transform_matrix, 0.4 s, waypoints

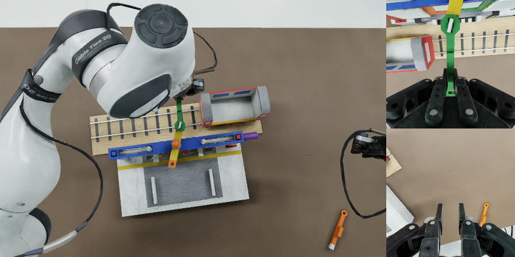R 495 -383 259, 0 0 -100, -36 -93 0, 23. L 643 45 205, 0 -2 -100, -5 100 -2, 12. Camera 454 15 873, 15 -1 -99, 0 -100 1
right matrix: 0.934 -0.357 0.001 0.495 -0.357 -0.934 0.000 -0.383 0.001 -0.001 -1.000 0.259; gripper: 0.023
left matrix: -0.999 -0.054 0.003 0.643 -0.054 0.998 -0.020 0.045 -0.002 -0.020 -1.000 0.205; gripper: 0.012

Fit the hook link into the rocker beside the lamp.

right matrix: 0.934 -0.358 0.001 0.495 -0.358 -0.934 0.001 -0.383 0.001 -0.001 -1.000 0.259; gripper: 0.022
left matrix: -0.866 -0.499 0.035 0.631 -0.499 0.866 -0.010 0.076 -0.025 -0.026 -0.999 0.208; gripper: 0.000
